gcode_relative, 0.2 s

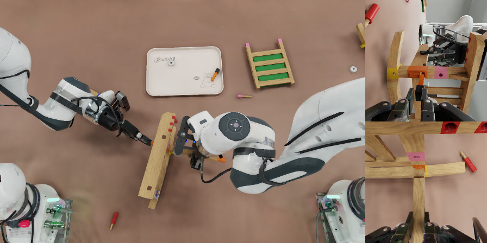R 158 -11 80, 7 25 -96, 97 -24 1, 16. L 205 158 86, -53 -85 -5, -1 -5 100, 12. Camera -82 7 1034, 35 2 -94, -1 -100 -2

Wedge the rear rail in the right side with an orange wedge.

T1 G91 G1 X0.0 Y0.0 Z0.0 A0.0 B0.0 C0.0 S0.0
T2 G91 G1 X0.3 Y-0.9 Z1.3 A0.0 B-0.1 C-0.1 S0.2
